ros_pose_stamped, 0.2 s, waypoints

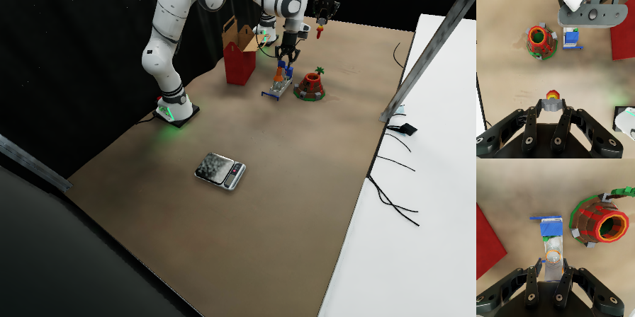R 391 -27 157, 1 -25 -97, 100 -2 2, 53. L 469 267 299, 0 0 -100, -100 -1 0, 49. Camera 811 -1087 771, -37 48 -80, 84 54 -6
right_pose: {position: {x: 0.3907, y: -0.0265, z: 0.1570}, orientation: {x: 0.711, y: 0.693, z: -0.084, w: 0.093}}
right_gripper: {position: 0.0534}
left_pose: {position: {x: 0.4693, y: 0.2672, z: 0.2987}, orientation: {x: -0.711, y: 0.703, z: 0.002, w: 0.000}}
left_gripper: {position: 0.0489}

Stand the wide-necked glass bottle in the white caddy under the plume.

right_pose: {position: {x: 0.4079, y: -0.0238, z: 0.1615}, orientation: {x: 0.756, y: 0.644, z: -0.075, w: 0.090}}
right_gripper: {position: 0.0198}
left_pose: {position: {x: 0.4694, y: 0.2672, z: 0.2980}, orientation: {x: -0.714, y: 0.700, z: 0.001, w: 0.000}}
left_gripper: {position: 0.0085}
